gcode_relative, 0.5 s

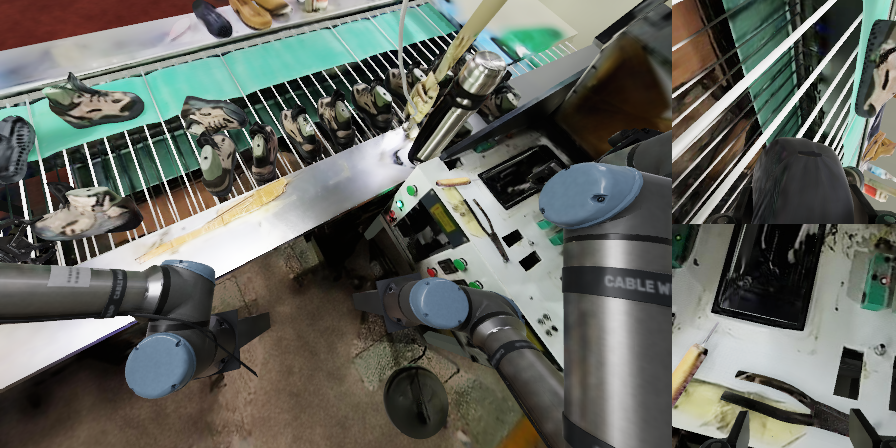R 186 -583 332, 15 -27 -95, -86 -50 1, 69. L 429 755 30, 80 -36 -48, 53 6 84, 66. Camera 65 -7 757, 30 -16 -94, -19 -98 10

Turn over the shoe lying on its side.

T1 G91 G1 X85.1 Y104.9 Z3.3 A2.5 B1.2 C12.7 S69.9
T2 G91 G1 X-0.5 Y2.7 Z-5.8 A-0.2 B-1.3 C-0.1 S87.2
